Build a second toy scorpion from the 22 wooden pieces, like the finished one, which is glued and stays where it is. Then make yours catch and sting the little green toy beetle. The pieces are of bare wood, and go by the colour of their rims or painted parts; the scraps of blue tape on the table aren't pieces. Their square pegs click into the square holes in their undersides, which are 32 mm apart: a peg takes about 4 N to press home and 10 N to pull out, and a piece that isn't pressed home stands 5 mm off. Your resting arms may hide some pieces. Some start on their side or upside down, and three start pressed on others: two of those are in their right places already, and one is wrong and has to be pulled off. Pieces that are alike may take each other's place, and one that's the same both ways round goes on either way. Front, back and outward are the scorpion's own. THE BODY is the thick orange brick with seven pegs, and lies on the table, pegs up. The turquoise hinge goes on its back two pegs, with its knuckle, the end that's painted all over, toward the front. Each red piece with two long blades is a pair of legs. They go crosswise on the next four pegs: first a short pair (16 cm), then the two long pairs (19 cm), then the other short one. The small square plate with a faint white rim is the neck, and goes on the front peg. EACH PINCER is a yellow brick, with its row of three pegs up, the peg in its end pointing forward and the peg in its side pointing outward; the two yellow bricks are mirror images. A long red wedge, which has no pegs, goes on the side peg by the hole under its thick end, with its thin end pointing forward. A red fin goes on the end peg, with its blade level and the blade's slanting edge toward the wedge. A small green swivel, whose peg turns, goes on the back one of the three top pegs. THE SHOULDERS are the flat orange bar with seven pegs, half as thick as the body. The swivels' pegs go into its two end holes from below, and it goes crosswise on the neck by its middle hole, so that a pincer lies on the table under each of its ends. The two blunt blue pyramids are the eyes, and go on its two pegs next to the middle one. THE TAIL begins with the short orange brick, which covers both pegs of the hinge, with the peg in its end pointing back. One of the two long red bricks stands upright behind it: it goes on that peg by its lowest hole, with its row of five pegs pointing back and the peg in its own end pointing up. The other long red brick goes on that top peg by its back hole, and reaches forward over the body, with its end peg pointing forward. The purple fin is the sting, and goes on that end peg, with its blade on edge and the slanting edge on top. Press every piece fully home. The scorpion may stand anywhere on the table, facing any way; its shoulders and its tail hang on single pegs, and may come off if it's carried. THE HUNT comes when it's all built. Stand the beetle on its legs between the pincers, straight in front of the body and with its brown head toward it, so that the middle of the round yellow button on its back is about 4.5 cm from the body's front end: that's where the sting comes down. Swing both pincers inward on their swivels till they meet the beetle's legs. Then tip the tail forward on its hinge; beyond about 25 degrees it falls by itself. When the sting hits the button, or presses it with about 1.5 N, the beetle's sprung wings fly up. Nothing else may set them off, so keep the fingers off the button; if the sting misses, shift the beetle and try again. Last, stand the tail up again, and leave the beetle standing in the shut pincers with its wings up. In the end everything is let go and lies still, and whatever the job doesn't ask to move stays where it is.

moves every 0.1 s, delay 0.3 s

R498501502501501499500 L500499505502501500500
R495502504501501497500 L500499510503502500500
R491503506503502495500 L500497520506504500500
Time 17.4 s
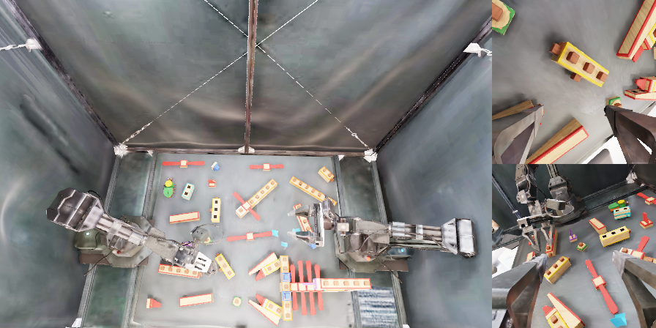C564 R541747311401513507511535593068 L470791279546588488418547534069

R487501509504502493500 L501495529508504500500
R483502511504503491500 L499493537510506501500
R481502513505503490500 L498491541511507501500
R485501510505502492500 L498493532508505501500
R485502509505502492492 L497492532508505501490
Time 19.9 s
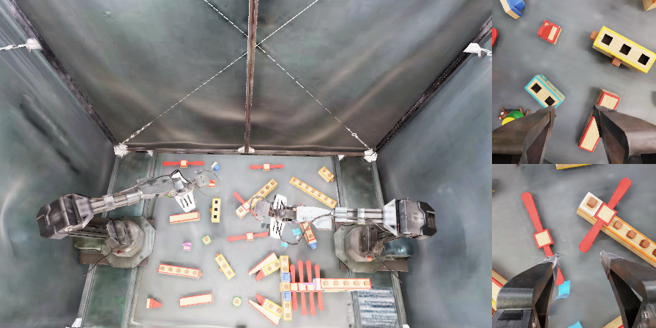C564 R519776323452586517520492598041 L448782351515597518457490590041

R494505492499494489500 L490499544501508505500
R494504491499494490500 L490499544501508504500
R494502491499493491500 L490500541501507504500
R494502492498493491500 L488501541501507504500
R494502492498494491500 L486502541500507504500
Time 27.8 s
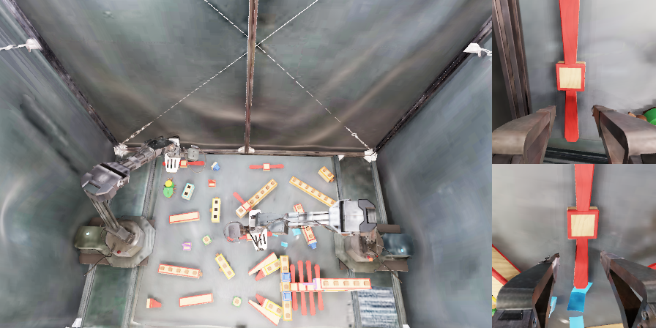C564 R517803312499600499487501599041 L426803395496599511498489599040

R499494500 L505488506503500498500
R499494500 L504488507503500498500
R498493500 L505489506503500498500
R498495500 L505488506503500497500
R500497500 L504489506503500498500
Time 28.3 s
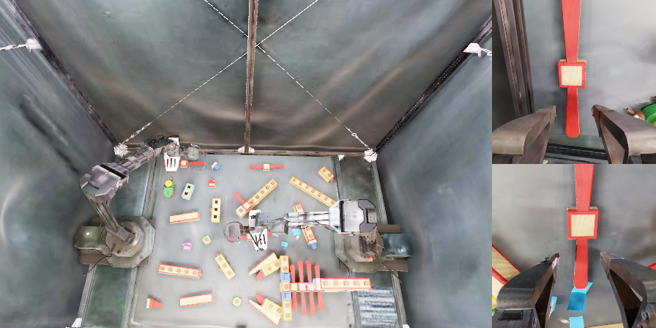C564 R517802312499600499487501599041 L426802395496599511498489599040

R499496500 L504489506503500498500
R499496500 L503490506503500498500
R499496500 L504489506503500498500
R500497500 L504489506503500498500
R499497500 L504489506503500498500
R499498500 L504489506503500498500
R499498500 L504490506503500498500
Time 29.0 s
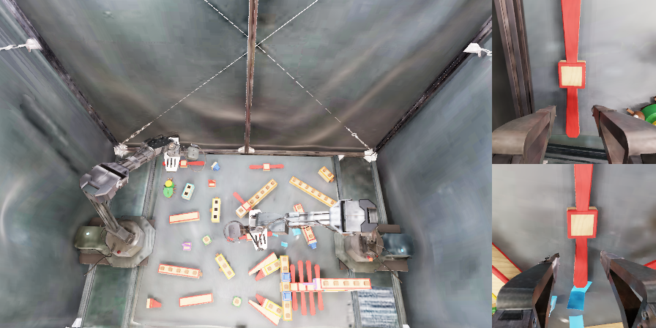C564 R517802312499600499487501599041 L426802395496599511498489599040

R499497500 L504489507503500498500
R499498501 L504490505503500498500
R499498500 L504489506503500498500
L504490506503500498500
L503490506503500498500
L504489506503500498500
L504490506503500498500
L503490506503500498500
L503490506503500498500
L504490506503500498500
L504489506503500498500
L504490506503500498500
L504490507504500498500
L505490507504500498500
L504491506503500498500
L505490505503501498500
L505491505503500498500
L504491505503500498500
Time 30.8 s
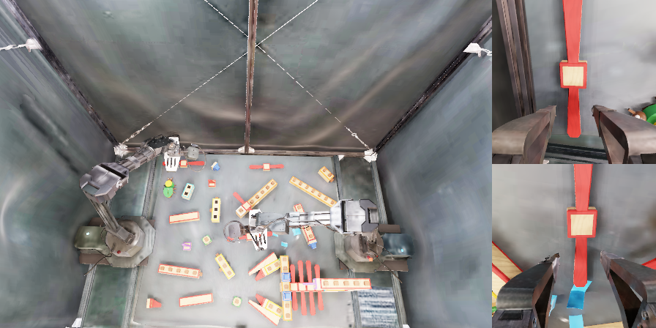C564 R516801312498600499487500599041 L426802396496599511499489599040

L505490505503500498500
L505490505503500498500
L504490505503500498500
L505490505503501498500
L505490505503501498500
L503491504502500498500
L504491504503500498500
L504491504503500498500
L505490505503500498500
L503490505503500498500
L504490504503500498500
L503490504
L503490505503500498500
L503490505503500498500
L503491504
L504490504503500498500
L503491504
L504490504
L503491504
L504491504
L503491504
L503491504
R500495501 L503487503
R499490500 L503483504
R500483501 L502479503502499498500
R498476502 L503476503
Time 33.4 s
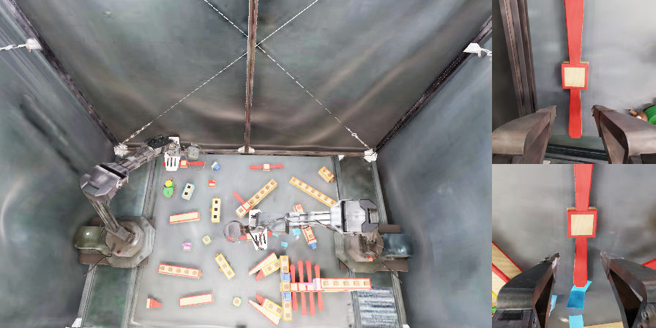C564 R517801312498600499487501599041 L426801396497599512499488599040

R498487501 L504484505502499498500
R498498502 L504493506502499498500
R498506502 L504498506502499498500
R498508502 L504500506502500498500
R500511501 L503502506502499498500
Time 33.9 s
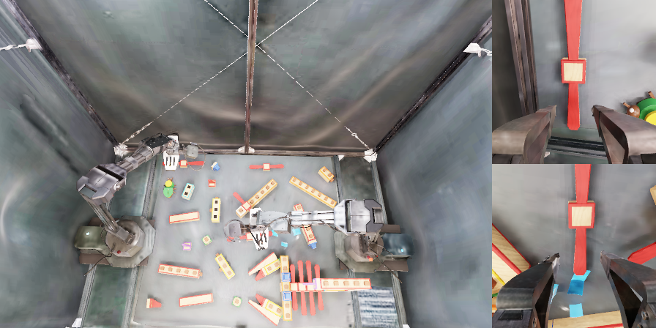C564 R517796312498600499487501599041 L426798395497599511498489599040

R502514501 L503502504502499498500
R503515502 L502502503
R503515501 L501502502
R503513502500501497500
R504510501 L500498502
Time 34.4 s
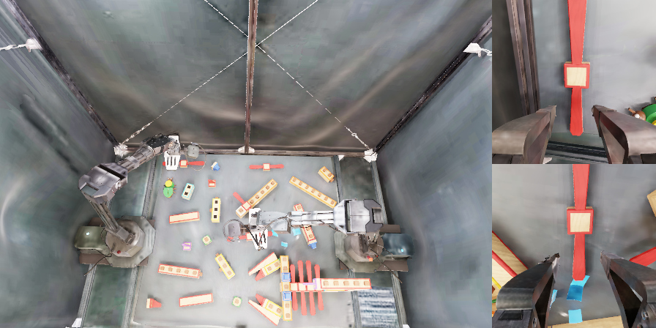C564 R516797312496600499487500599041 L427800396498599513498487599040

R503508501 L501498501
R503508501 L500498501
R503508501 L501497502
R503507501 L500497502
R503506501 L501497501
R502505501 L500497502
R502505501 L500497502
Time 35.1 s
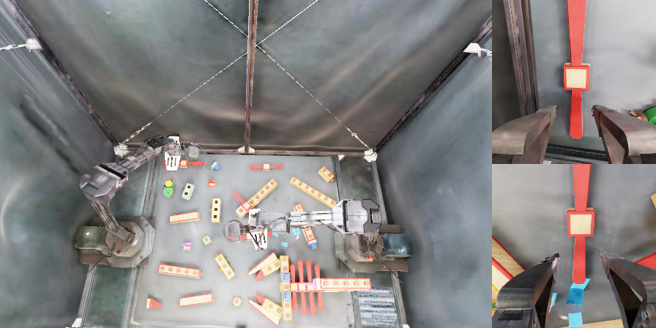C564 R516799312497600499487500599041 L427801396498599513498487599040

R502505500 L500498501
R503505501 L501497502
R502504501 L501497502
R502504501 L500497502
R502505501 L500497502
R502504501 L501497502
R502504501 L501497501
R502504501 L500497502
R501504501 L500497501
R501504501 L500497502
R501503501 L501497501
R501502500 L500497502
L500497502
R501502501 L501496502
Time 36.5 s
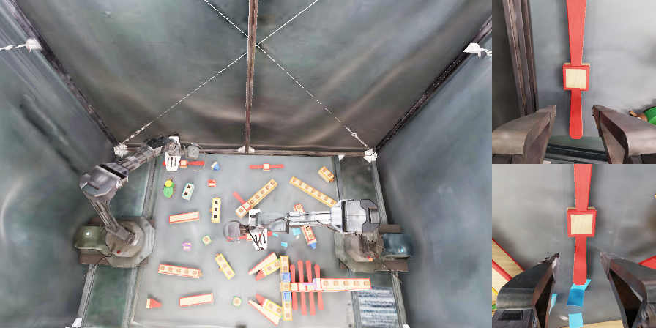C564 R516800312498600499487500599041 L427801396498599512498488599040

L501497502
L501497501
L500497502
R501504501 L501500503
R501507501 L501504503
R500512501 L502508503502499498500
R500515501 L500511503
R499515501 L501511502
R500513501 L500509502
R500510501 L500506502
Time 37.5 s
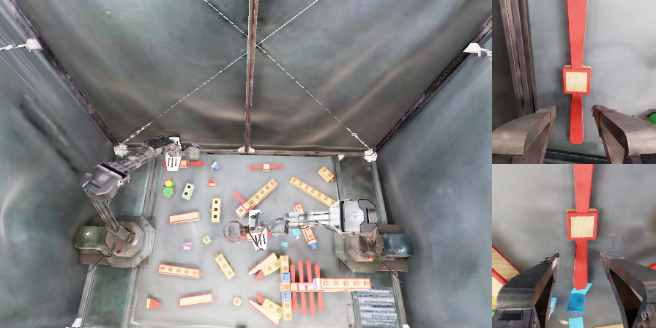C564 R516803312498600499487501599041 L427804397498599513498487599040

R500507501 L500504502
R501504500500499500460 L500501502501499499460
R501502500500499500460 L499499502501499499460
R501501501500500500473 L499498502501499499473
R501501501500500500488 L499497502501499499489
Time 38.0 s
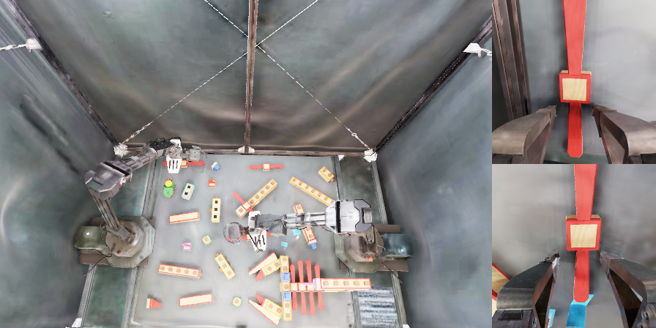C564 R516808312498600499487500599035 L427808397499599513498486599034

R500500500500500500488 L499497502501499499490
R500500500500499500488 L499497502501499499490
R500495501 L499492502
R501491500 L499487502
R500481501 L499477502
R498471501 L501466503
R494463506500505503490 L504455498502501499490
R492460512500510503490 L506449492502504499490
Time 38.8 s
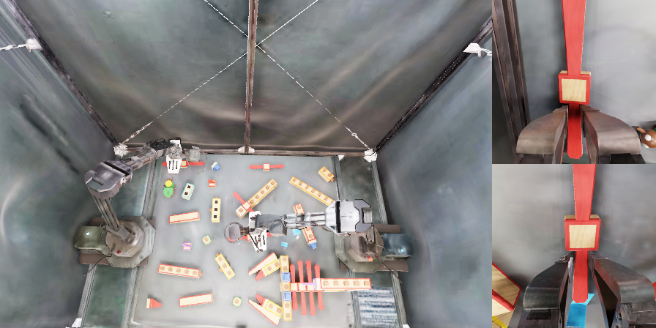C564 R517808312500600499487501599013 L427808396498599512498488599011

R493466517500514503490 L508453482501508499490
R493473519501514503490 L511457475501510499490
R493477518501514503490 L510463471501511499490
R493482512501509503490 L507476479501507499490
R494483513500509503490 L506478478500508499490
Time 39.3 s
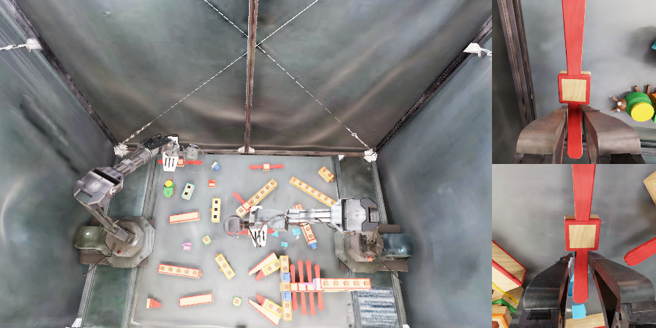C564 R517798315501600499499501600013 L427793391497599511503489599011

R494482516500512503490 L506476473499510499490
R494482519500515503490 L508472467499513499490
R495481522501518503490 L516472471499515499490
R495481524501520503490 L523474476498518500490
R495480525501520503490 L533479490498518499490
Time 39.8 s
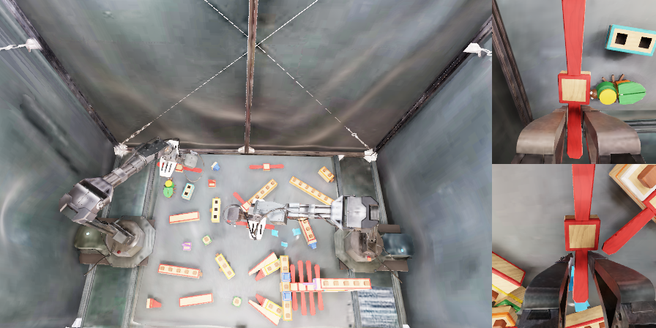C564 R517794321502600499516501599013 L429783380498599510517491598011

R496480525501519503490 L540481503499516499490
R497484518501512503490 L531487508500510498490
R497486517501512502490 L531492510499509499490
R497485518501514502490 L535494513499509499490
R498485521501516503490 L539497513499510498490
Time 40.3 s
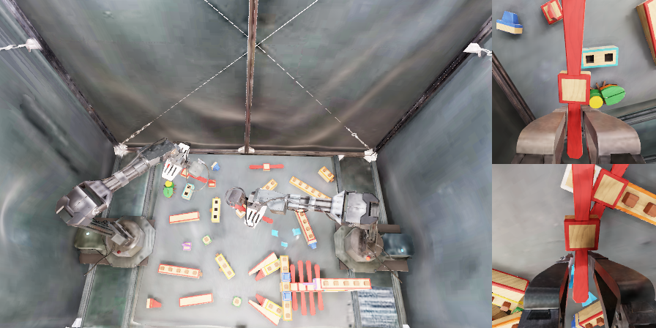C564 R517789330501600499545500589013 L441775373499600506542495591011

R499488521501515502490 L539499511500510498490
R499491520500514502490 L532504508500508498490
R498492517500513502490 L527507506500507498490
R499498516501511502490 L518509505500504498490
R499503514501510501490 L513510504501502498490
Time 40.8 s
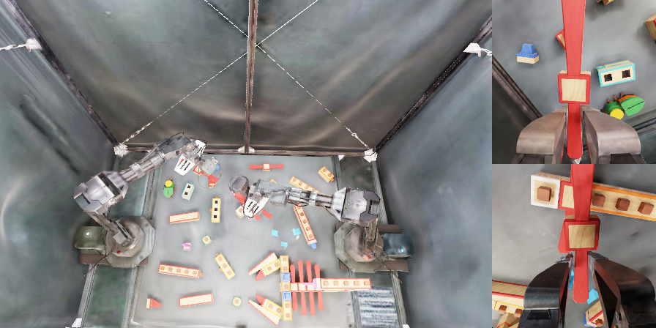C564 R517786336500600500562500578013 L453777377498600504553497585011

R498508510501506501490 L509506502501501498490
R498510507500503501490 L507503501501501497490
R499510505 L505502500
R500508503 L504501499
R501507502 L502500499
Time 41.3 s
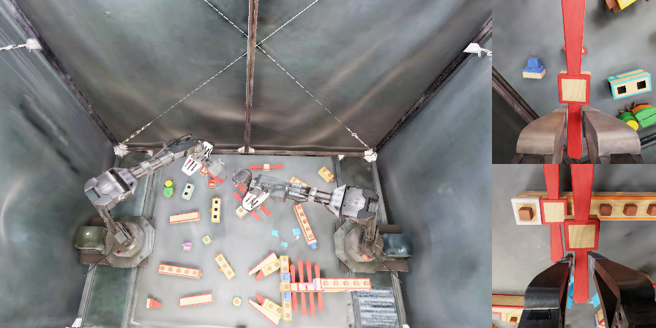C564 R517788341499600500573501569013 L458782379499600504556498583011

R500506502 L502498499
R500508502 L503497499
R500506502 L502497499
R500504502 L502497499
R500504502 L502497499
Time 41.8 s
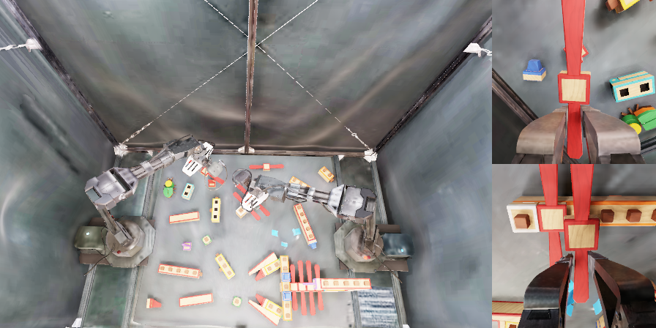C564 R517791342499600500573501568013 L458783379500600504556497582011

R500504502 L502496500
R500502502 L502496499
L502497499
R500500502 L502496500
R500500502 L502496500
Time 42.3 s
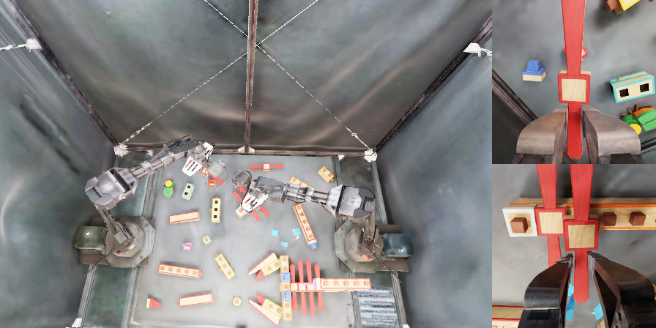C564 R517793342499600500573501568013 L458784378500600504557497582011

L502496500
L502496500
L501497499
L502496500
L502496500
L502496500
L501496500
L502496500
L502497500
L502496500
L502497500
L502496500
L502496500
L502496500
L502496500
L502496500
L502496500
L502497500
L502497500
L502496500
R500500502501502500490 L502496500
R500501504500504500490 L502496500
R500502503500503500490 L502496500
R500502502 L502496500
L502497500
L501497500
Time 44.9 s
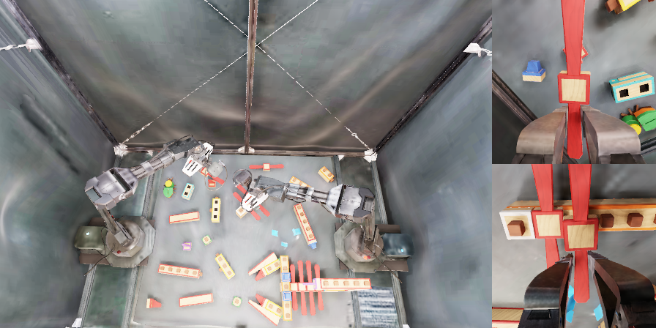C564 R517794343499600500574501567013 L459784378500600503557497582011

L501497500
L502497500
L501497500
L501497500
L501497501
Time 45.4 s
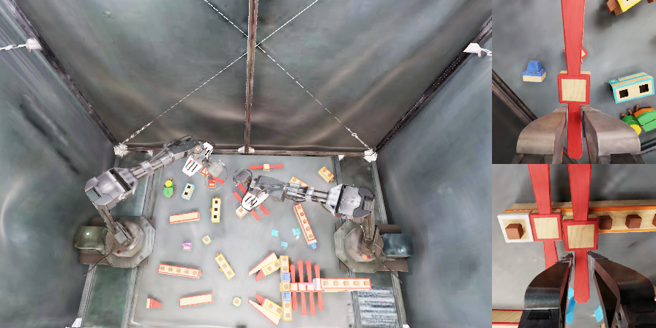C564 R517794343499600500575501566013 L459783378500600503557497582011

L501497501
L501497501
L501497500
L501498500
L501497500
L501498501
L501498500
hold
L501497501
L501497500
L501498500
L501497500
L501498500
L501497501
hold
L501497501
L501497501
L501497501
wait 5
R500502501
R499503502
R500505501
R499505502
R500505501500500499490
R501505500
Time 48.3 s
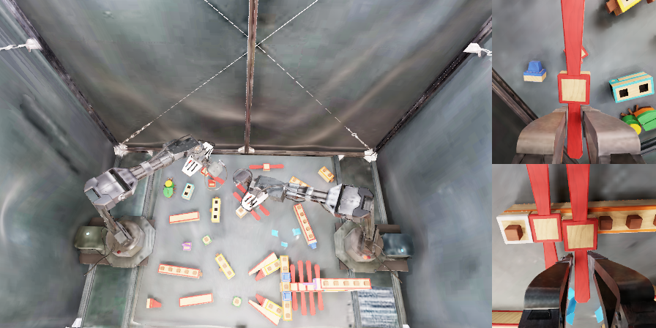C564 R517795343499600500575501566013 L459783378501600504557497582011

R500503500
hold
hold
hold
hold
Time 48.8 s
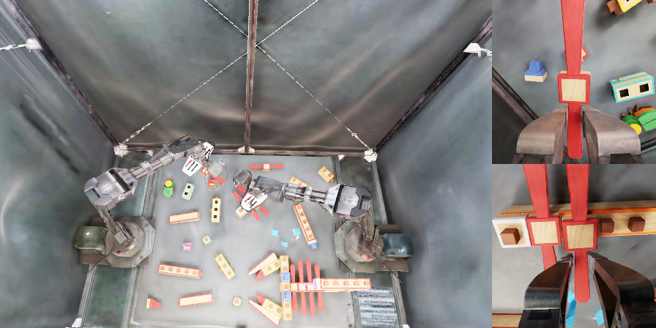C564 R517796343500600500575500566013 L459783378501600504557497582011

R499500499
R498500497
R497500496
R496499494
R497499495
R496499495
R497500497
R499500498
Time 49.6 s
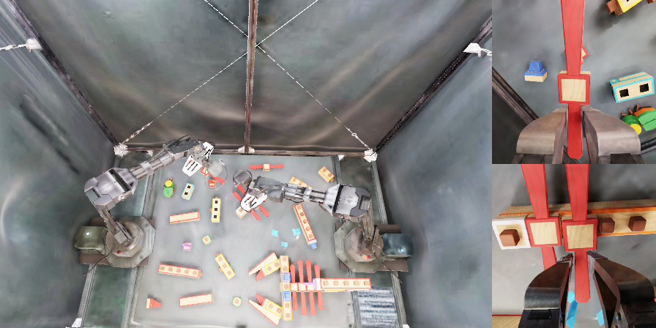C564 R517797343500600500576500565013 L459783378501600504557496582011

R498500497
R498501497
R499501497
R499502498
R499502497
R500503497499499499490
R500503497
R501504497
R500502497
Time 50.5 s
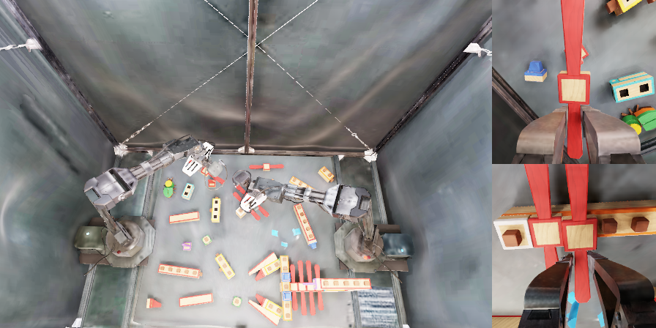C564 R517797343500600500576500565012 L459783378501600504557496582011

R500501497
R499500497
R499501497
R499501497
R499500497
R500501497
R500501497
R499500497
R499500498
R500500498
R499500497
R500500498
R500501497
R500501497
R499500497
R499500497
R500501497
R499500497
R499500497
R500501498
R499500498
R499500497
R499500498
R499500498
R500500498500499500514
R500500498500499500511
R500500497500499500509
R500501498
R500500498
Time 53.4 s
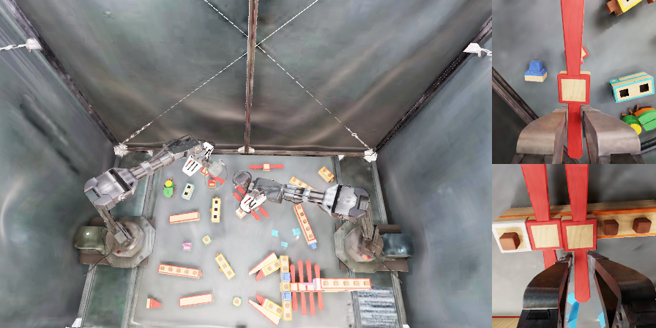C564 R517798342501600499576500565018 L459783378501600504557496582011

R500500498
R500500498 L498499495
R500500498 L496496491
R500500498 L490494483499500501490
R500500498 L486492477
R500495497 L484492473498500501490
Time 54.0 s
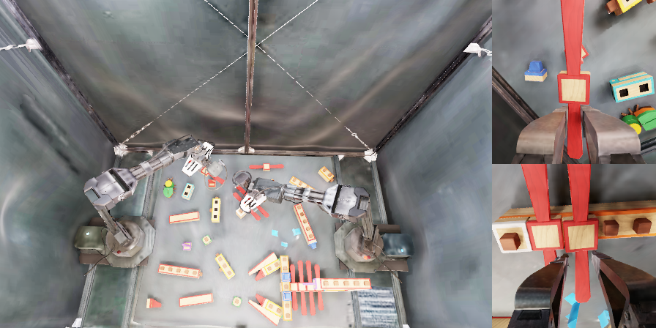C564 R517798342500600499576500565022 L459782378501600504557496582011

R500490498 L483493472497500501490
R498482500 L485503477497500501490
R494475502 L489512482
R488475509501499502490 L494517489
R483478515502500503490 L497518494
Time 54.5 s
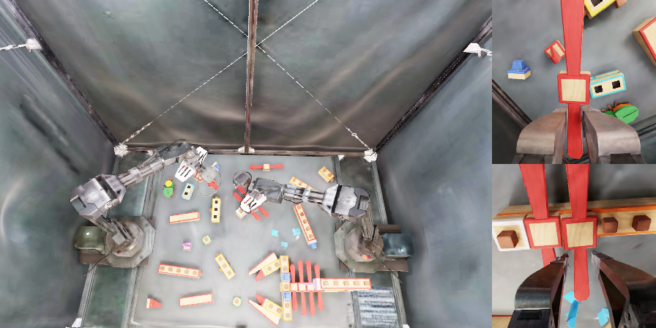C564 R517798342502600499576499565022 L453778369501600503557498582011

R485490514502500503493 L498517496
R490501513 L498515497
R495506509 L499512497
R497507506 L499510497
R497507504 L498509497498499502490
